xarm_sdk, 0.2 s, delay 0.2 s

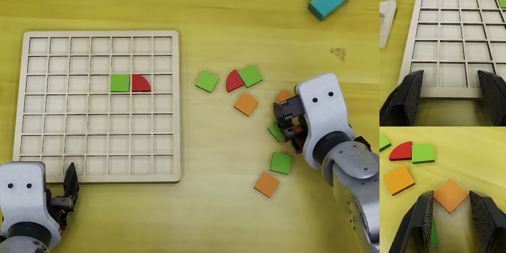R 357 -151 9, 75 32 -58, 39 -92 -1, 33. L 263 164 16, 84 1 -55, 2 -100 0, 53. Camera 100 -19 705, 31 0 -95, 1 -100 0
right.set_servo_cartesian([357.4, -150.6, 9.3, -179.2, -54.5, 22.1])
right.set_gripper_position(343)
left.set_servo_cartesian([262.7, 164.2, 15.9, 179.5, -56.8, 1.4])
left.set_gripper_position(550)

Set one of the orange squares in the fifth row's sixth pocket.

right.set_servo_cartesian([354.4, -150.8, 24.6, -178.9, -53.8, 21.6])
right.set_gripper_position(266)
left.set_servo_cartesian([250.0, 162.7, -0.4, 180.3, -52.8, -0.1])
left.set_gripper_position(542)
